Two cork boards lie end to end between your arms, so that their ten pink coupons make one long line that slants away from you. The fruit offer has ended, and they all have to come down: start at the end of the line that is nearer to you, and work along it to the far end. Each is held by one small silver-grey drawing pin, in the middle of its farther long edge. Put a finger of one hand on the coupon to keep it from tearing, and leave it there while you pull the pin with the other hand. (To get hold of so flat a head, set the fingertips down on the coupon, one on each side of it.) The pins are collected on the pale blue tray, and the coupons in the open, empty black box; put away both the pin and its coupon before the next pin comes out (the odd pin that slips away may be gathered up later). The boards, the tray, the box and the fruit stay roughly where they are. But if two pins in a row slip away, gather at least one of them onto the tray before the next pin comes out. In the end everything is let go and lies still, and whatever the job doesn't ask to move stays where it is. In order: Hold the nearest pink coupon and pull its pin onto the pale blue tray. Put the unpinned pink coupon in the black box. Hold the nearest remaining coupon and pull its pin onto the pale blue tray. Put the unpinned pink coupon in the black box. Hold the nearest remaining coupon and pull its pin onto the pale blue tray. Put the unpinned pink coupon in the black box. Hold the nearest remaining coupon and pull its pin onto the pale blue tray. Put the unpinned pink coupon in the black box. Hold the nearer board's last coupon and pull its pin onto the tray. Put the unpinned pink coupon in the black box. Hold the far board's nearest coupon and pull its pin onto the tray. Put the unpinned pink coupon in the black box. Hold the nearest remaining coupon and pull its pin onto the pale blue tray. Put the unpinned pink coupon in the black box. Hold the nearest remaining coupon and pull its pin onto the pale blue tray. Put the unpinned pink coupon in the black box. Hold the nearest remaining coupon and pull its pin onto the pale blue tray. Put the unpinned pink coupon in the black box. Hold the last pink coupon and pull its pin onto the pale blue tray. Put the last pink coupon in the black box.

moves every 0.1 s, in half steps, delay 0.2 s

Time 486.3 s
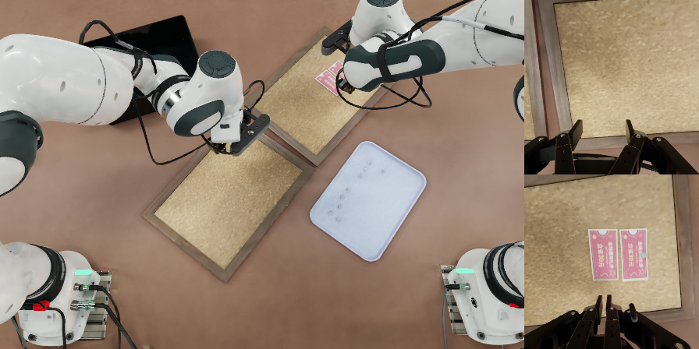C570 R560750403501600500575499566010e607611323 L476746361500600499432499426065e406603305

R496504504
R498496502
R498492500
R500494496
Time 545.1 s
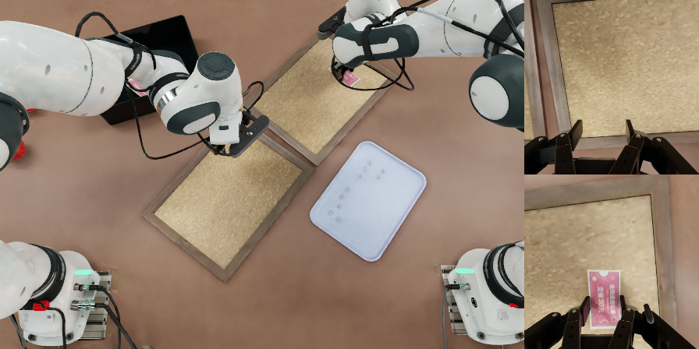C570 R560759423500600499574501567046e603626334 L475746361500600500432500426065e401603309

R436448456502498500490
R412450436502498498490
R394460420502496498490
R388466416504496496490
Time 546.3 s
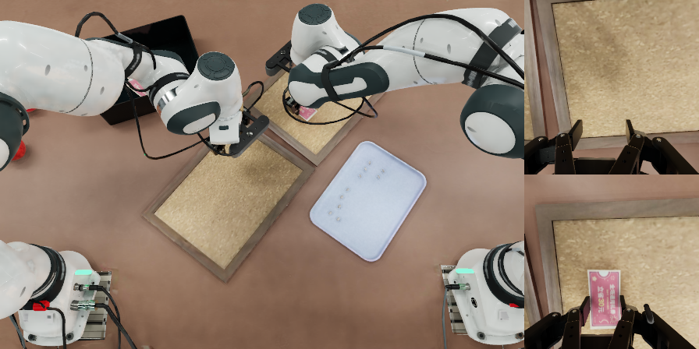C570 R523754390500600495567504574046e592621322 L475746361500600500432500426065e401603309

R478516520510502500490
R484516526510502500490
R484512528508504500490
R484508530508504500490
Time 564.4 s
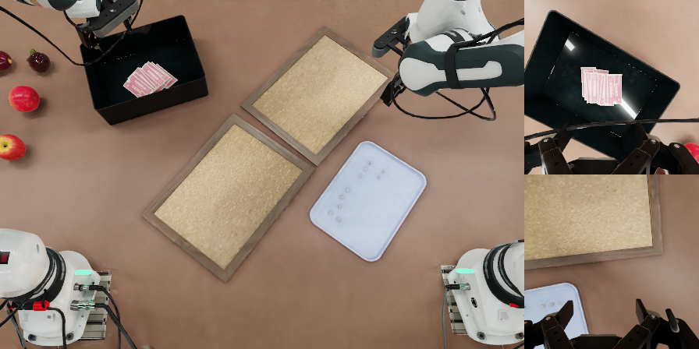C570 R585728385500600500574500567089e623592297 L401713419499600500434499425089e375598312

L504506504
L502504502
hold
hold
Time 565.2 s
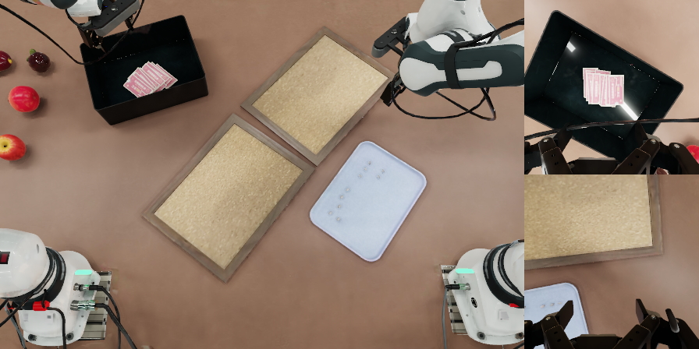C570 R585728385500600500574500567089e623592297 L402714420500600499434499425089e375598314

hold
hold
hold
hold
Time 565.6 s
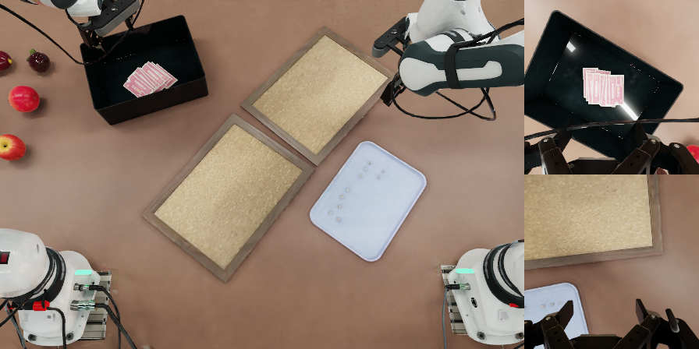C570 R585728385500600500574500567089e623592297 L402714420500600499434499425089e375598314

hold
hold
hold
hold
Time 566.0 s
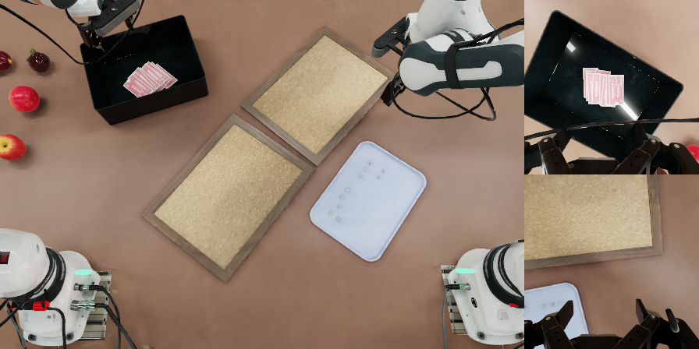C570 R585728385500600500574500567089e623592297 L402714420500600499434499425089e375598314

done
